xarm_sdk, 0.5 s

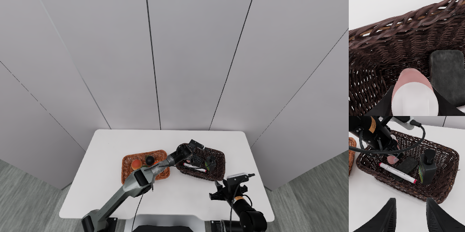R 165 -266 272, 74 17 -65, 22 -98 -1, 32. L 392 -154 86, 35 -22 -91, -53 -85 0, 30. Camera -64 -50 1000, 66 0 -75, 1 -100 1
right.set_servo_cartesian([165.1, -266.4, 271.6, -179.2, -49.5, 12.0])
right.set_gripper_position(273)
left.set_servo_cartesian([392.0, -153.9, 86.1, 179.9, -24.6, -31.6])
left.set_gripper_position(253)

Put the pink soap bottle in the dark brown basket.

right.set_servo_cartesian([165.2, -266.2, 271.8, -179.1, -49.5, 11.9])
right.set_gripper_position(277)
left.set_servo_cartesian([394.2, -156.6, 76.6, 180.0, -25.8, -32.2])
left.set_gripper_position(0)
